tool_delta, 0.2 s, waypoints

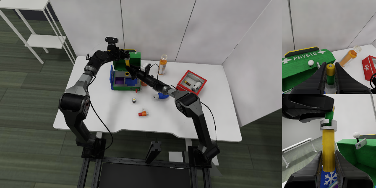R -60 753 599, -83 -17 53, 44 37 82, 21. L -76 671 641, 54 49 68, 84 -31 -44, 14. Camera 961, 2 88 48, 100 -2 0

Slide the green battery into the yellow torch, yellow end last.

R501498500501501500479 L503502494500509502486
